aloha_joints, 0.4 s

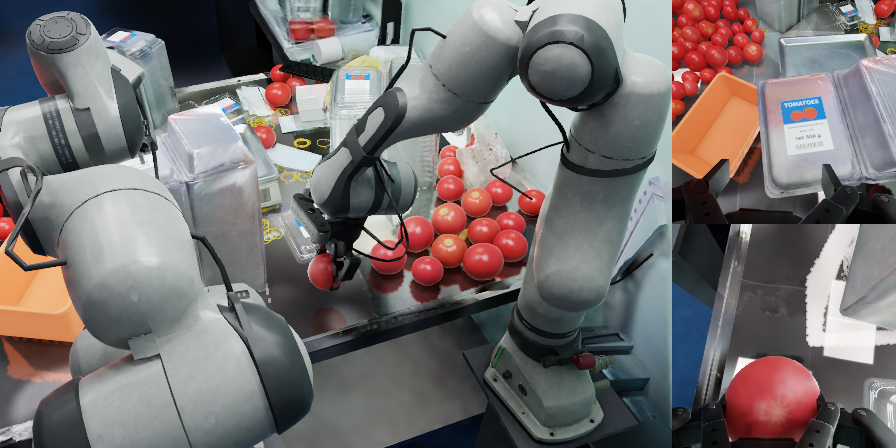R joints 54 -1 -7 -156 47 161 -98, 284 11 78, -5 31 -95, 99 17 1, 68. L joints 5 -63 4 -161 1 127 7, 353 350 390, 49 0 -87, -1 -100 -1, 88. Camera -538 251 1007, 70 -22 -68, -31 -95 0
[0.085, -1.100, 0.069, -2.807, 0.013, 2.211, 0.122, 1.00, 0.943, -0.010, -0.116, -2.728, 0.824, 2.803, -1.706, 0.77]

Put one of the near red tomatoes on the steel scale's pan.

[0.085, -1.100, 0.069, -2.807, 0.013, 2.211, 0.122, 1.00, 0.895, -0.184, -0.121, -2.757, 0.552, 2.680, -1.470, 0.32]
